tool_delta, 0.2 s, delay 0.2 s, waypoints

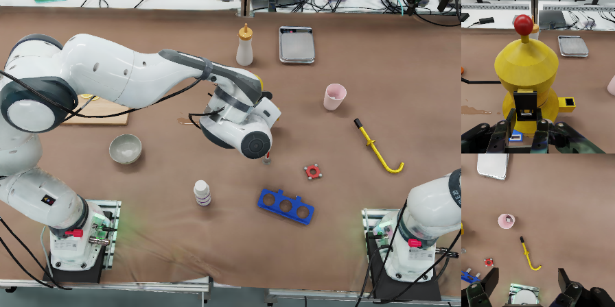R 533 703 776, 1 100 -10, 99 1 17, 84. L 49 953 610, -2 70 72, 100 1 1, 30. Camera 1158, -1 90 44, 100 1 0

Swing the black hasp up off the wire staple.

R500500500500500500499 L499500486499464500470
